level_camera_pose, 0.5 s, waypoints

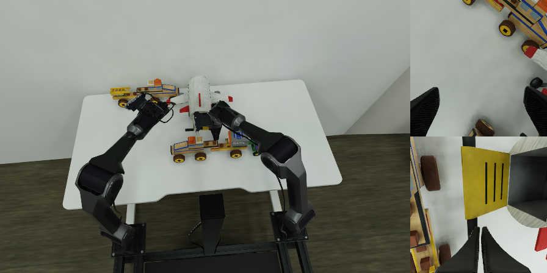R 28 883 559, -7 94 34, -4 -35 94, 2. L -222 800 544, -23 84 48, 72 -18 67, 93. Camera 1007, -1 87 50, 100 1 0
R507721390493594534496465594002 L444700386477584548572482567093

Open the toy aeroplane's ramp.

R508727387498594534496466594001 L444700386477584548572482567094
